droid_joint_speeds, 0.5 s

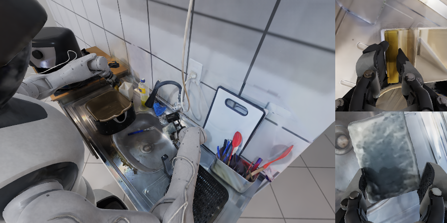R joints -35 -62 39 -72 -46 -38 46, 539 -61 68, 28 61 -74, 94 -34 7, 78. L joints 52 -37 -69 -78 27 32 -67, 513 501 107, 41 11 -91, 50 -86 12, 10. Camera 127 -417 809, 48 50 -72, 73 -69 1

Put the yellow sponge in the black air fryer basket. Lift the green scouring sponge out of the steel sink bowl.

[0.00, 0.00, 0.00, 0.00, 0.00, 0.00, 0.00, 0.40, -0.08, 0.07, 0.00, -0.09, 0.01, 0.06, -0.14, 1.00]
